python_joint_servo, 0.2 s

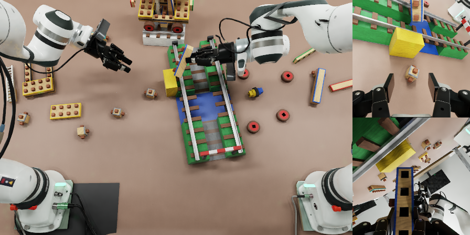R joints 12 28 20 -120 105 124 63, 472 -22 182, 0 97 -22, -84 12 53, 32. L joints -12 21 -1 -124 -65 115 107, 464 219 139, -25 -80 -55, -89 -2 45, 55. Camera -93 19 1035, 35 1 -94, 0 -100 -1
right.servo_j([0.212, 0.481, 0.345, -2.086, 1.835, 2.163, 1.103])
right.gripper.move(0.032)
left.servo_j([-0.218, 0.362, -0.018, -2.156, -1.130, 2.000, 1.868])
left.gripper.move(0.055)

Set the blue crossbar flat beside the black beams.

right.servo_j([0.212, 0.481, 0.345, -2.086, 1.835, 2.162, 1.103])
right.gripper.move(0.000)
left.servo_j([-0.216, 0.434, -0.058, -2.093, -1.215, 1.950, 1.883])
